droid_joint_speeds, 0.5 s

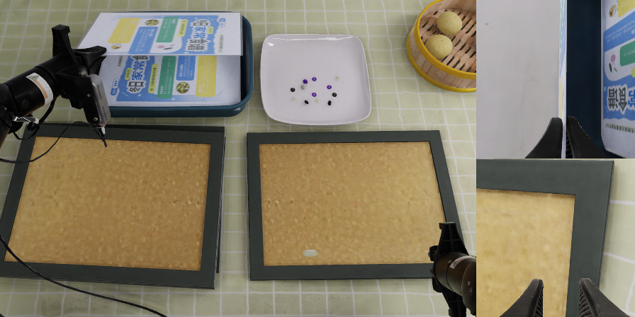R joints -14 55 -22 -2 40 74, 176 -345 74, 35 -9 -93, -94 -10 -34, 20. L joints 8 104 -71 91 -36 2, 511 253 191, 79 -46 -41, -47 -1 -88, 1. Camera 3 -7 866, 41 1 -91, 2 -100 0

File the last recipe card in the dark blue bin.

[0.00, 0.00, 0.00, 0.00, 0.00, 0.00, 0.80, -0.01, 0.12, 0.03, -0.07, 0.03, 0.11, 1.00]
